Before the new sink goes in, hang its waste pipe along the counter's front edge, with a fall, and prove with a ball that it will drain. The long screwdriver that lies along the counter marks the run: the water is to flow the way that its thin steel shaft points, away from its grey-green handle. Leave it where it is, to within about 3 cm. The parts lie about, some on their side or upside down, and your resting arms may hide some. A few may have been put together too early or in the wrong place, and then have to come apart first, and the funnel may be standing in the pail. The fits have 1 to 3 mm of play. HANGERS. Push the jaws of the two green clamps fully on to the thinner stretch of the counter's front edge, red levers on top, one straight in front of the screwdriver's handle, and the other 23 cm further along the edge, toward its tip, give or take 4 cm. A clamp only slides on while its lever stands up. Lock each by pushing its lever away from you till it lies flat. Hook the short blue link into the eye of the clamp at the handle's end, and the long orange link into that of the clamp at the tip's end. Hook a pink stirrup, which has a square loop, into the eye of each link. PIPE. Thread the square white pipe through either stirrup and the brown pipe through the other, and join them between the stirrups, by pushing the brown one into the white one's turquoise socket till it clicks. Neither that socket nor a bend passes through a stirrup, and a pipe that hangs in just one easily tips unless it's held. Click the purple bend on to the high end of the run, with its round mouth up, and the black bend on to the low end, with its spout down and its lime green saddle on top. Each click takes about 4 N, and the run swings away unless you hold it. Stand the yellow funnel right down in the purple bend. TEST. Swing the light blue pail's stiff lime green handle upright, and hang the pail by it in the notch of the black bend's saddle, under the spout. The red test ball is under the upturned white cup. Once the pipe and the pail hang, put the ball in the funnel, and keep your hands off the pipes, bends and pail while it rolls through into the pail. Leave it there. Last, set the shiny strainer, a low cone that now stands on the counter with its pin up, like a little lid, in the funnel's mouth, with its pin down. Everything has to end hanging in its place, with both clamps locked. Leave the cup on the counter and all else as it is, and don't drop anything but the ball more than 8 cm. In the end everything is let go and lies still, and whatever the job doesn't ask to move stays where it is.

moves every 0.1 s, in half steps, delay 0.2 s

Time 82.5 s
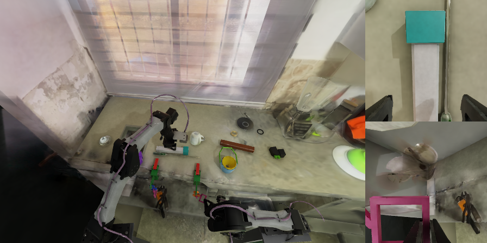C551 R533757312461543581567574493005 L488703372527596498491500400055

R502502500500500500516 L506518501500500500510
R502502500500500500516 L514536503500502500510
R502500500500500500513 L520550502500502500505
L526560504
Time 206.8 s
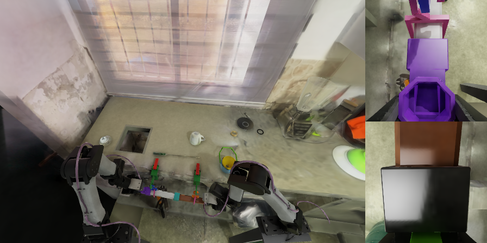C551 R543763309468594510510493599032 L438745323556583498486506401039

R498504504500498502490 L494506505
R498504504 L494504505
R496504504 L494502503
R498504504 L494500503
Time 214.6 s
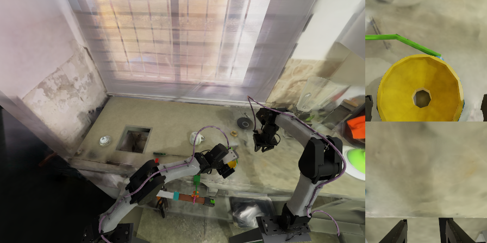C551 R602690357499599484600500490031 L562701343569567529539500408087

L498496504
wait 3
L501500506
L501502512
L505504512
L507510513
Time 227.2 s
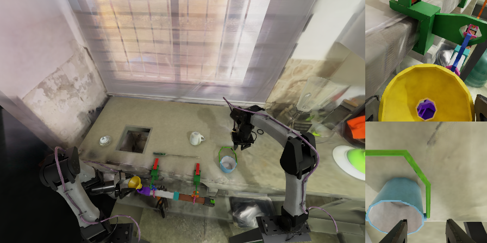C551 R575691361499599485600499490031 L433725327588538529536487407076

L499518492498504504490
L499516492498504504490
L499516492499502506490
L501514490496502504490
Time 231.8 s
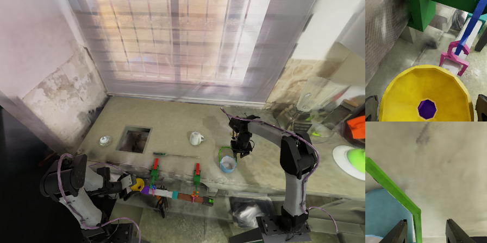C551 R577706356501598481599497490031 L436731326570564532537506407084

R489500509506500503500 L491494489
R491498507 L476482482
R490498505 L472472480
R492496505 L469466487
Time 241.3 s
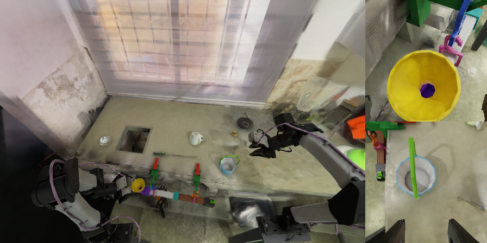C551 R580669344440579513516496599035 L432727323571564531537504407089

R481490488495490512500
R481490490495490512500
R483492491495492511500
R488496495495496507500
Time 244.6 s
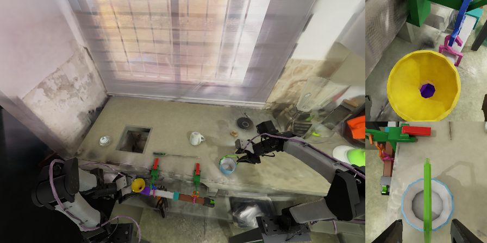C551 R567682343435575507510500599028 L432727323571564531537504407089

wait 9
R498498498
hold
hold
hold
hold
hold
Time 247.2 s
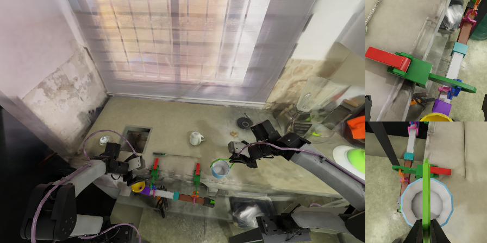C551 R550661326433574507505494600005 L451699334565574517524501403089

R469574428467590493496 L581462615497458516500
R483598449467598489496 L591464622503458510500
R500616478475606486496 L602472625506460503500
R509622491482606484496 L610476631512462497500
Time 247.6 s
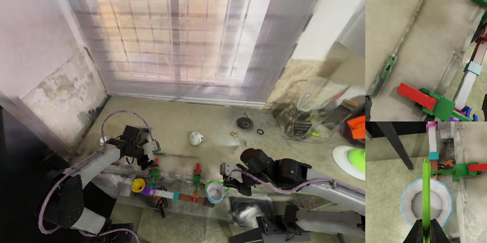C551 R542671301442581509530510595005 L468690350554582521537500407089

R518626504494604482496 L620486628513462493500
R525632512502600480496 L626496627515464489500
R538634519514598479496 L630512623515466485500
R546632524522596478496 L631522621516468480500
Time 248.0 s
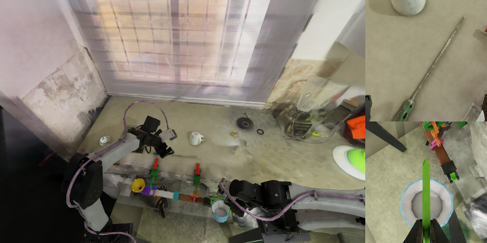C551 R547695293465592518567511574005 L487689366551581529549501413089

R551630532535594483496 L618534608514472481500
R556628537545592486496 L607536597514476481500
R550630542556590495496 L579528579514480483500
R542632544562586502496 L560518567515484487500
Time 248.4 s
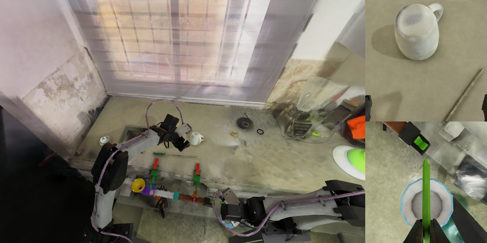C551 R558720291496595532590490542005 L506698379552578535557499418089

R514634545566576520496 L537500553513488489500
R490634543566568536496 L526486544513490491500
R446606543558550547496 L517484535513492493500
R415580542549536554496 L515486531514494495500
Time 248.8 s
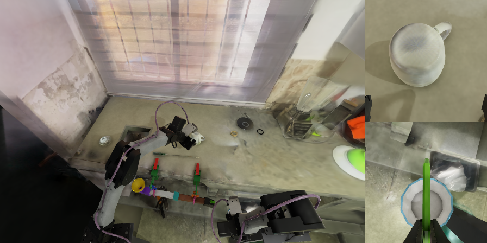C551 R569745292520584550597475503005 L512702383553576538561497421089

R410526550538522545496 L515488529514496495500
R423490557533512527496 L514488527512496495500
R447470561527504512496 L512490523510496495500
R463464562526502502496 L507496515508498497500
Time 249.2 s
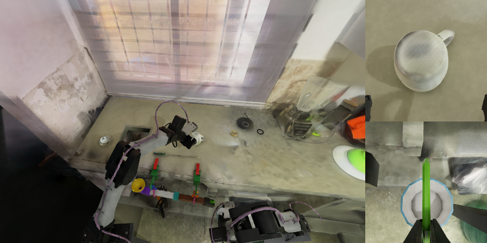C551 R557756294510582556599498485005 L513700385553574541562499422089

R482466548524498496496 L505500508
R489468537524494494496
R497472530523494492496
R503474530523494492496
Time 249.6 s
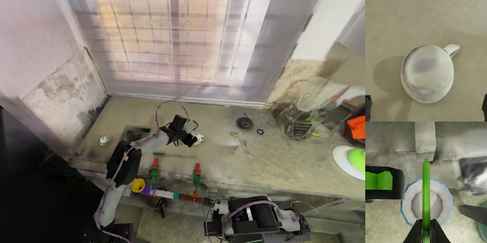C551 R552755298510582557598501482005 L514700387554572544563501422089

R503476530522496494496
R503476530522496494496
R500478526520496494496
R500480524518496496496
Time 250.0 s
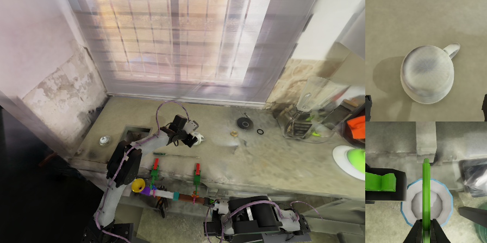C551 R552754299510581558598500483005 L514700387554572544563501422089

R498484518514498499496
R499488514510498499496
R499494508506500499496
R498498504
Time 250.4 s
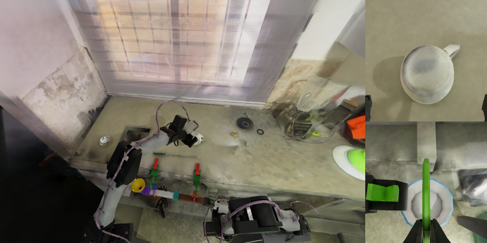C551 R552752301511576564599499484005 L514700387554572544563501422089

hold
hold
hold
hold
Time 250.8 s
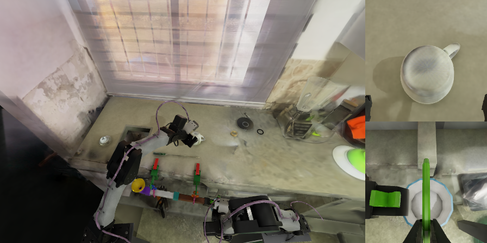C551 R552751302511575565599499485005 L514700387554572544563501422089

R488504499
R476508500500504502496
R468510501
R472514501502506498496
R490518503501506494496
R502522504501504490496
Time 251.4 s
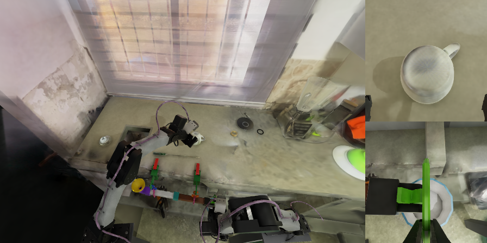C551 R545750302508576565599504484005 L514700387554572544563501422089

R509520505501504488496
R507518505501504490496
R509518505501502492496
R516518503501502492496
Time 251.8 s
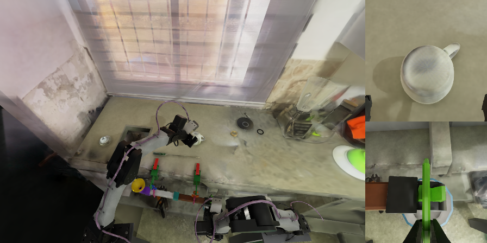C551 R540751302509575565598503483005 L514700387554572544563501422089

R522520502501502490496
R522520500501502490496
R520520500501502492496
R520520500501502494496
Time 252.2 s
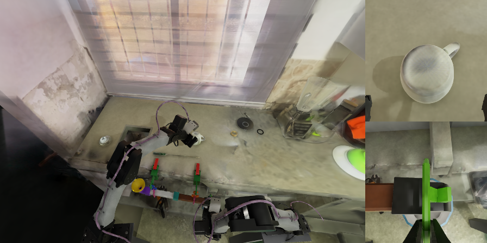C551 R540751303510575565598503483005 L514700387553572544563501422089

R518516500
R510508499
R504502500
hold
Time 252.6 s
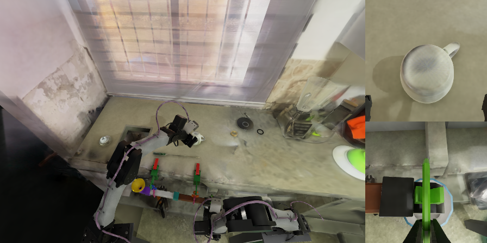C551 R542753303512575565598500482005 L514700387553572544563501422089

hold
hold
R504506500
R504510500
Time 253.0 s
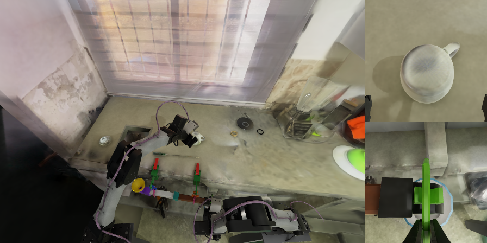C551 R542753303512574566598500481005 L514700387553572544563501422089

R504514500
R500516500
R496516498
R492516499
R488510499
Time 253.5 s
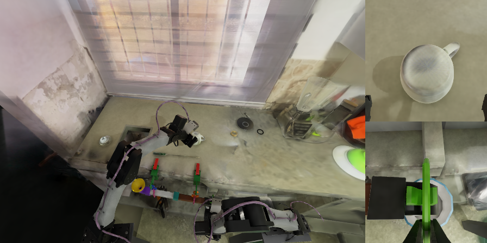C551 R543755303514574566598498481005 L514700387553572544563501422089

R486506499
R484502499
R484502499
R484502499
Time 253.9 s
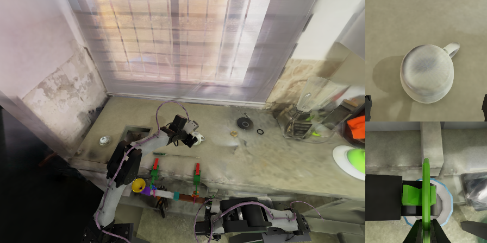C551 R544756303514574566598498481006 L514700387553572544563501422089

R486500499
R488500499
R494500499
R496500498
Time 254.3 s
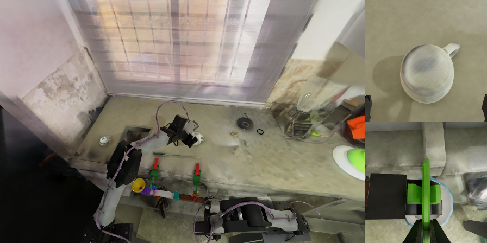C551 R543756303513574566598499481006 L514700387553572544563501422089

hold
hold
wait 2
R500500500500498498519 L509514507
R500500500500500498519 L517530514
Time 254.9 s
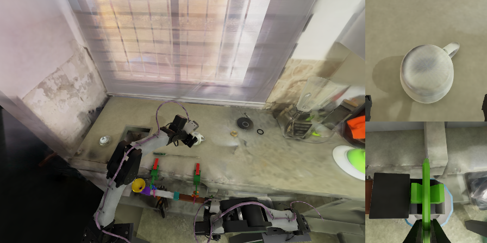C551 R542756303512574566598500481006 L514700387553572544563501422089

R500500500500500498514 L526542522
L530546525
R505482484 L532532523
R503466470 L532516523
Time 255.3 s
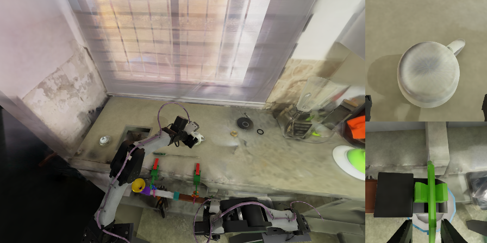C551 R541756303512574566598501481023 L515706389553574543563500422089

R495440446500496498500 L532504525506498495500
R479416428498494502500 L528502526506498495500
R459402399498474504500 L520502518
R451404380500456502500 L511504509
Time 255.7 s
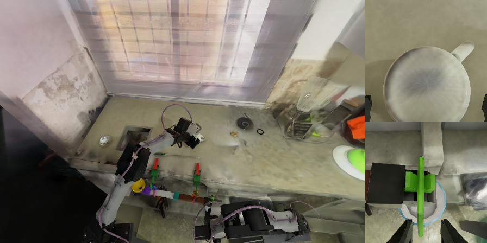C551 R542752297512573567599497485023 L520711392553573543562500422089

R463422375502446498500 L507500505
R474436386503444494500 L507496507
R483448419503456494500 L507496507
R485452443504468496500 L507496505
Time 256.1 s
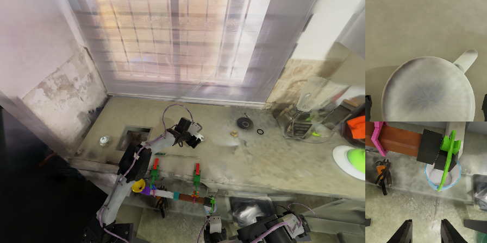C551 R535741276493573568599499512023 L520711392553573543562500421089

R487462471502482500500 L502500504
R489468485502490500500
R489474493 L498500504
R489476493 L498498504
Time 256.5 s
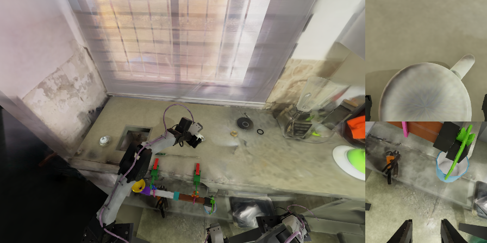C551 R534738271486572568597496524023 L521711392554573543562500422089

R489478491 L500496504
R489478491 L500496504
R489480491 L500496502
R491486495 L500500502
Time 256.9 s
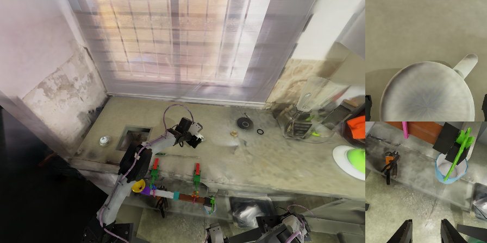C551 R534737270486572568597495525023 L521711393553573544563501422089

R496494498
hold
hold
hold
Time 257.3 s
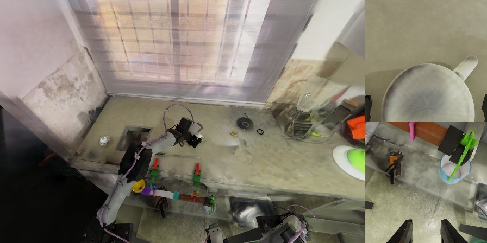C551 R533735270485572568597496526023 L521711393553573544563501422089

L500500500500500500465
L500500500500500500465
L500500500500500500481
L498500500500500500487
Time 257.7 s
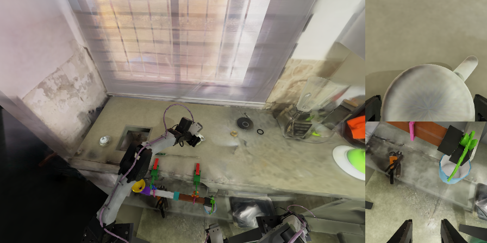C551 R533735270485572568597496526023 L521711393553572544563501422071

L500500500500500500487
L500500500500500500487
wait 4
L498476500
L500454500
L498422500
L500394502
L469384533508492495490
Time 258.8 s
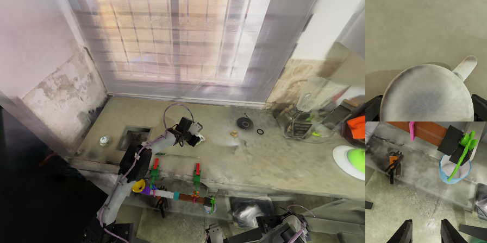C551 R533735270485572568597496526023 L521710392552574542563500422068

L437386562511484493490
L403428579512478495490
L376454596510474495490
L391480580510476495490
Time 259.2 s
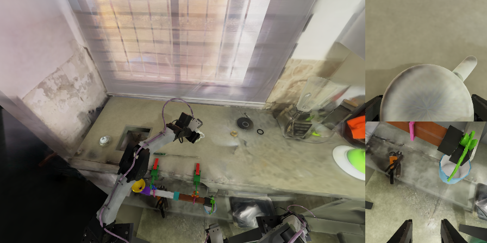C551 R533735270485572568597496526023 L518705396551575543565500424068

L419504554506484495490
L466514521506494495490
L501510506507500493490
L518504504511504491490
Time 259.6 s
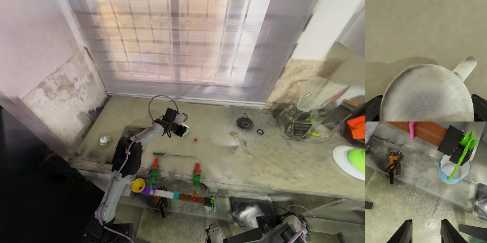C551 R533735270485572568597496526023 L498708408542576549576500434068

L519502506511504491490
L514500503507504493490
L514500501504504496490
L512500497
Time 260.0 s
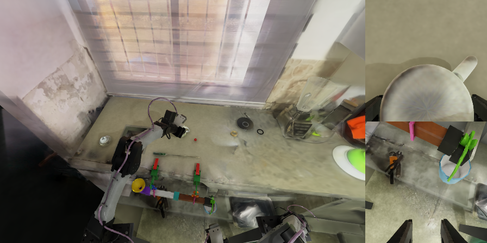C551 R533735270485572568597496526023 L497711409543574551576501435068

L512498497
L512498497
L512498497
L510498497
L510498495
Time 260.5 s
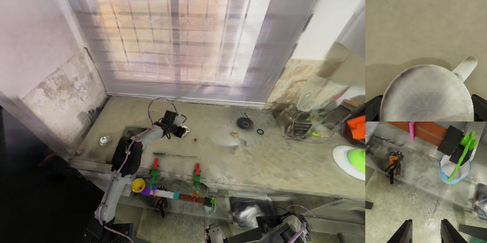C551 R533735270485572568597496526023 L497711409544574552576501435068

L508498495
L508500495
L506500495
hold
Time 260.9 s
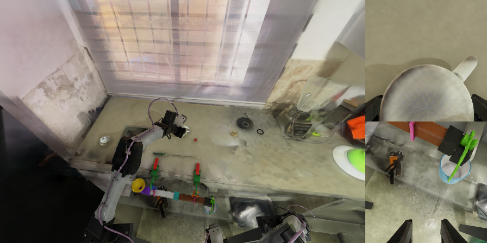C551 R533735270484572568597497526023 L499711409545573552575501434068

hold
hold
hold
L498500498500500500523
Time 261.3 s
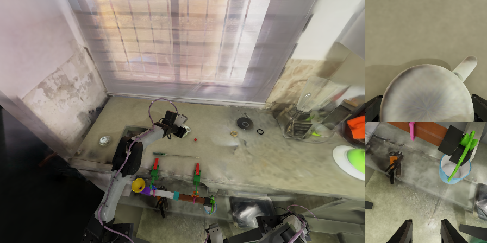C551 R533735270484572568597497526023 L499711409545573552575501434068

L498500498500500500523
L496498498500498500516
L494498499
L494496501
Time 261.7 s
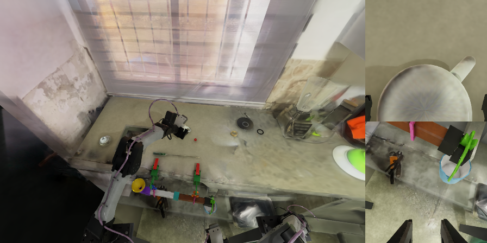C551 R533735270484572568597497526023 L500712409546572552574500433089

L494492503
L494490503
L496490502
L485474491
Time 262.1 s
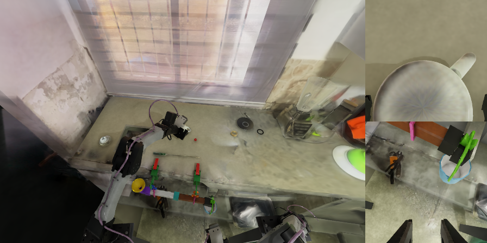C551 R533735270484572568597497526023 L499712408546572551574500433089

L474458478
L463434467
L463410467
L483376463506500497500
L498360460502500498500
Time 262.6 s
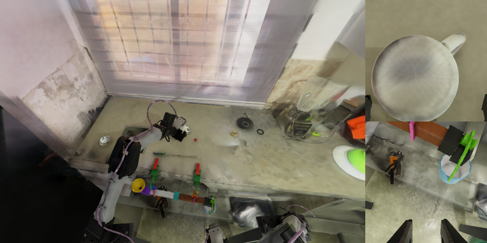C551 R533735270484572568597497526023 L496709403545574550574499433089

L529402441492498501500
L551452423484494503500
L565536420480494506479
L562602428479492508479
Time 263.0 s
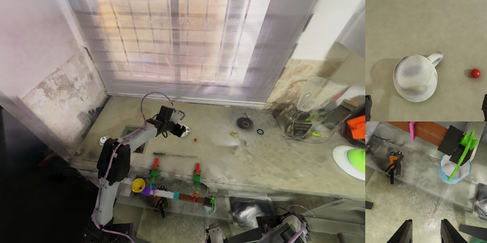C551 R533735270484572568597497526023 L499689396547572552575499434089

L544622452485490511477
L540620472493488513487
L532588501501488510487
L530556515505490508493
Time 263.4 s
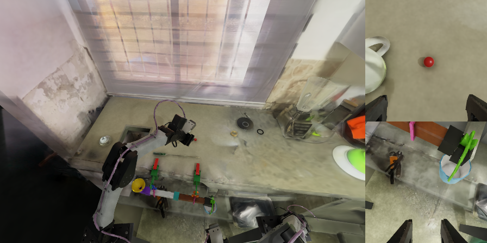C551 R533735270484572568597497526023 L510699383546577545573496432060

L518530520505492506500
L512512523506494501500
L504508518504496502500
L499514514
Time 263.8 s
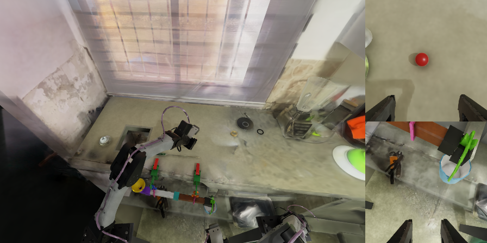C551 R533735270484572568597497526023 L514706383541578546576499435050

L499514512
L499514512
L499516508
L499516506
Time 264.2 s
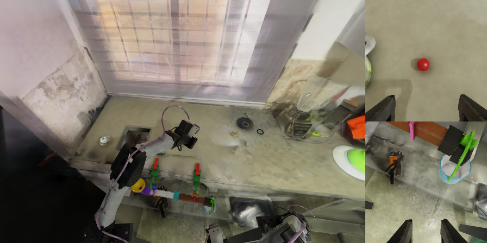C551 R533735270484572568597497526023 L514706384541578548576499435050

L498510502
hold
L500496502
L502494502
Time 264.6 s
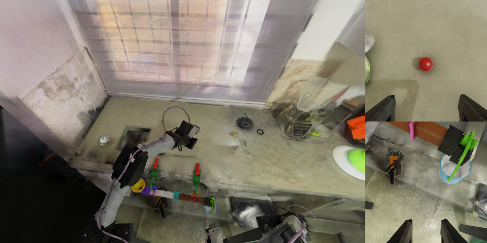C551 R533735270484572568597497526023 L514708385540579548577500436050

L502494500
L502496500
hold
hold
L507514509
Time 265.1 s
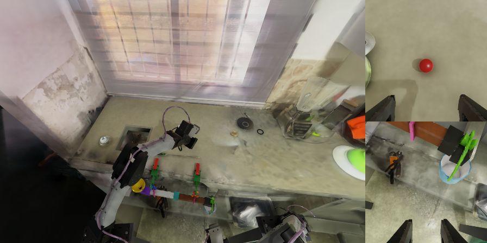C551 R533735270485572568597496526023 L514708385540578548577500436050

L516530521
L523546530
L523560530
L518558522
L516546517
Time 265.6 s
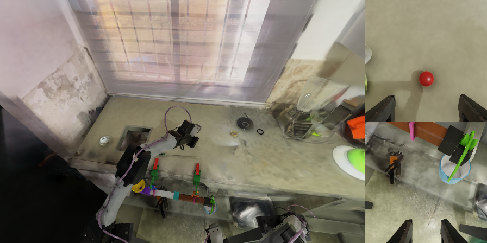C551 R533735270485572568597496526023 L517711389541577549577500436050

L513532513
L513528513
L507522507
L500522500
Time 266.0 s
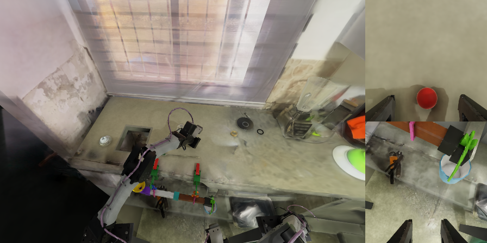C551 R533735270485572568597496526023 L521717392541577549577500436050

L495520492494500505500
L495516492
L495516492
L493518493
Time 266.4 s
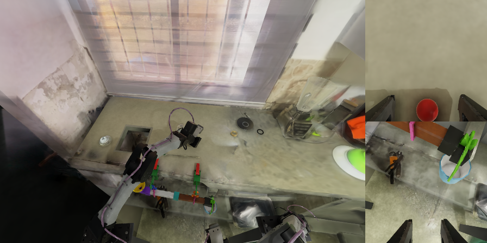C551 R533735270485572568597496526023 L522718394541576549577500436050

L495516492
L495512494
L498506498
hold
